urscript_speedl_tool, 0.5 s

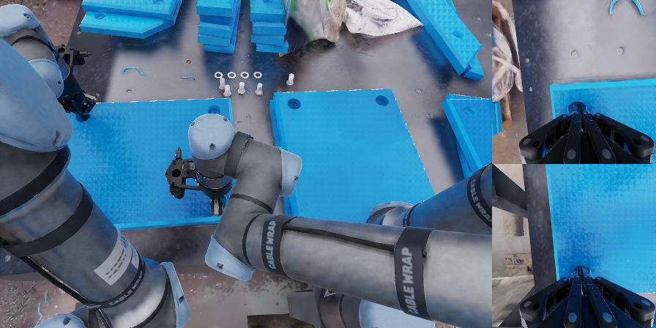R -36 707 222, 0 100 -4, -5 4 100, 0. L -435 716 475, -1 100 -4, 100 1 5, 0. Camera 753, 5 91 42, 100 -5 0

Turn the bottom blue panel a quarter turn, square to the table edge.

speedl(in_tool([-0.052, 0.004, -0.001, 0.00, 0.00, 0.00]), a=5) # right
rq_move(255) # right
speedl(in_tool([0.000, 0.057, 0.000, 0.00, 0.00, 0.00]), a=5) # left
rq_move(254) # left
